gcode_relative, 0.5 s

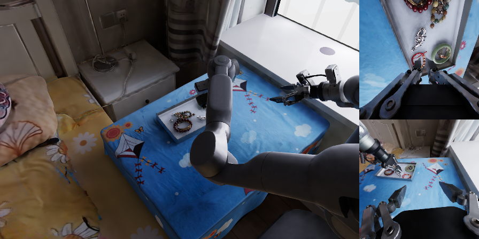R 416 -202 179, 81 15 -57, 18 -98 0, 88. L 589 -32 54, 22 -18 -96, 92 -29 26, 14. Camera 48 581 904, 52 -41 -75, -62 -78 0

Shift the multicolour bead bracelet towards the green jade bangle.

T2 G91 G1 X-4.1 Y20.5 Z0.4 A11.3 B0.8 C-14.5 S14.8
